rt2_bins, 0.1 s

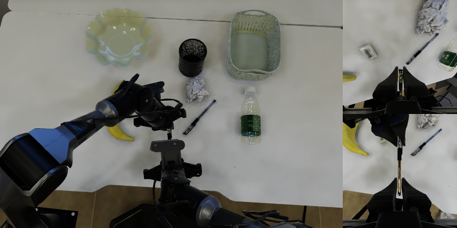R 203 1 70, 40 7 -91, 21 -98 2, 8. L 310 23 56, -3 -34 -94, 20 -92 33, 9. Camera 104 -9 863, 29 3 -96, 12 -99 0

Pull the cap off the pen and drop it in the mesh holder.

0 128 128 128 128 128 128 255 131 129 128 128 128 128 255
